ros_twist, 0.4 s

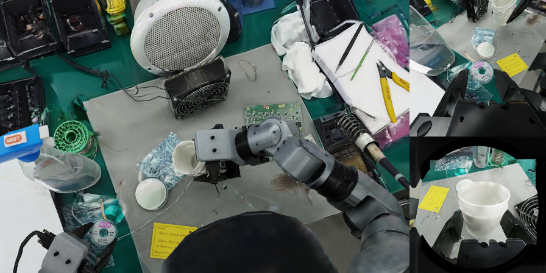R 244 1 63, 12 75 -65, 99 -17 -1, 59. L 163 196 79, 51 -60 -62, -76 -65 0, 45. Camera 113 26 714, 25 -8 -96, -29 -96 0

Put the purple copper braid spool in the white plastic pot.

right_twist: {linear: {x: 0.000, y: 0.000, z: 0.000}, angular: {x: 0.00, y: 0.00, z: 0.00}}
right_gripper: {position: 0.018}
left_twist: {linear: {x: 0.052, y: -0.021, z: 0.020}, angular: {x: 0.24, y: -0.38, z: -0.25}}
left_gripper: {position: 0.000}
